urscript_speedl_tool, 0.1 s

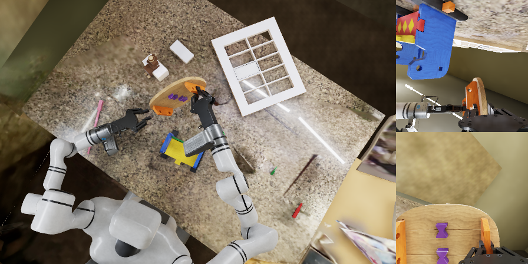R 1 872 235, -34 21 92, 71 -58 39, 10. L -181 982 173, 93 -11 36, -33 20 92, 25. Camera 1163, 1 99 11, 100 -1 0

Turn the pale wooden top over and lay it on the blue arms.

speedl(in_tool([-0.004, 0.001, -0.001, 0.00, 0.00, 0.00]), a=5) # right
rq_move(255) # right
speedl(in_tool([-0.007, -0.001, 0.001, 0.00, 0.00, 0.00]), a=5) # left
rq_move(155) # left
